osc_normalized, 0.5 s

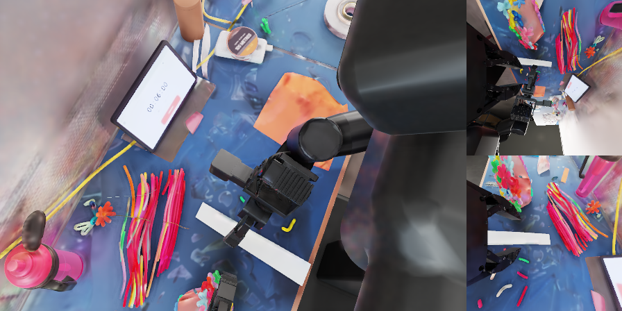R 181 92 63, 21 34 -92, -9 -93 -36, 77. L 152 215 252, 11 -71 -70, -3 -71 71, 41. Camera 147 188 949, 12 -27 -96, -92 -40 0

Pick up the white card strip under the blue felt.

[-0.002, 0.026, -0.171, -0.383, 0.037, -0.044, -0.48, -0.006, 0.003, -0.005, 0.003, 0.007, -0.001, 0.20]
